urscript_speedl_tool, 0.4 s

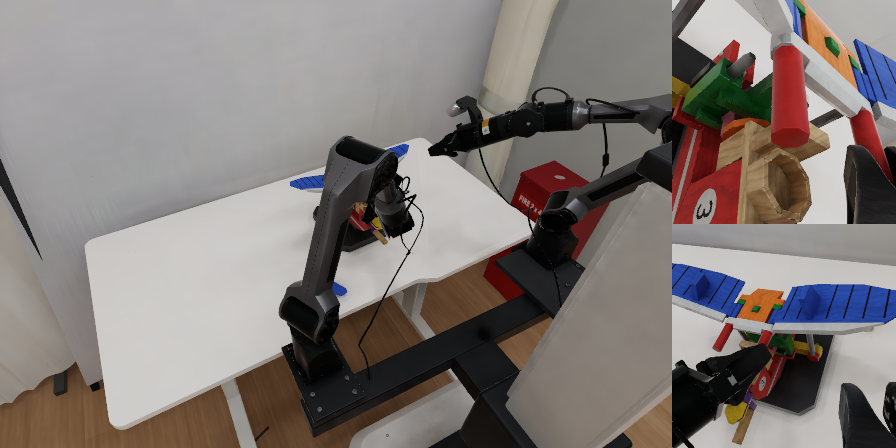R 245 547 857, -68 60 42, 63 19 75, 16. L 102 663 845, -12 34 93, 59 -73 35, 12. Camera 840, 0 68 73, 100 0 0

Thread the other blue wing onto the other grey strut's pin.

speedl(in_tool([0.000, 0.000, 0.000, 0.00, 0.00, 0.00]), a=5) # right
rq_move(216) # right
speedl(in_tool([0.015, -0.002, 0.007, 0.00, 0.05, -0.01]), a=5) # left
rq_move(187) # left
